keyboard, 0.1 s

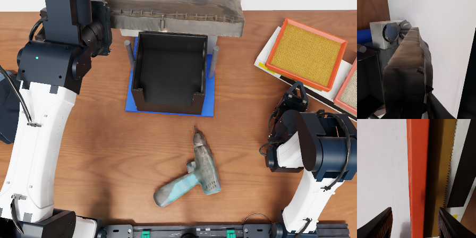R 355 809 397, 41 11 90, -5 99 -10, 42. L -159 518 423, 4 57 82, 4 -82 57, 20. Camera 898, 1 94 35, 100 -1 0

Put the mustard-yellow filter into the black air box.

R> a2 w2 L> x6
